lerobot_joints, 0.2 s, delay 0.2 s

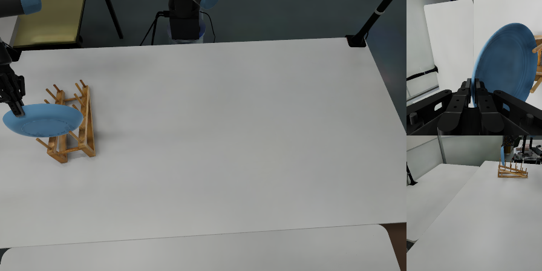R joints -228 -56 69 -122 -47 40, 741 -380 301, 67 27 -69, -71 -4 -71, 5. Camera 1078 87 864, -42 0 -91, 0 100 1
{"j1.pos": -228.5, "j2.pos": -55.6, "j3.pos": 68.8, "j4.pos": -122.5, "j5.pos": -46.9, "j6.pos": 40.1, "grip.pos": 6}

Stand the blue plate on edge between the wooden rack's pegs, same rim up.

{"j1.pos": -227.8, "j2.pos": -54.1, "j3.pos": 69.6, "j4.pos": -123.8, "j5.pos": -48.7, "j6.pos": 40.3, "grip.pos": 0}
